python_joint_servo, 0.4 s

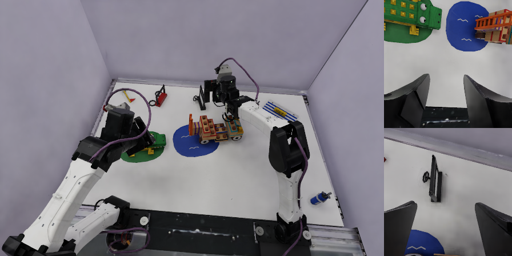R joints 28 126 101 -2 11 5, 560 -29 168, 86 26 -43, 28 -96 -3, 85. L joints -18 51 58 -52 -4 -44, 228 223 235, 69 -14 -71, 30 -84 45, 53. Camera -135 50 882, 56 2 -83, 7 -100 3
right.servo_j([0.491, 2.193, 1.770, -0.029, 0.187, 0.083])
right.gripper.move(0.085)
left.servo_j([-0.323, 0.883, 1.009, -0.915, -0.076, -0.765])
left.gripper.move(0.053)

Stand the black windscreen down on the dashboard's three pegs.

right.servo_j([0.528, 2.372, 1.957, -0.010, 0.242, 0.083])
left.gripper.move(0.054)
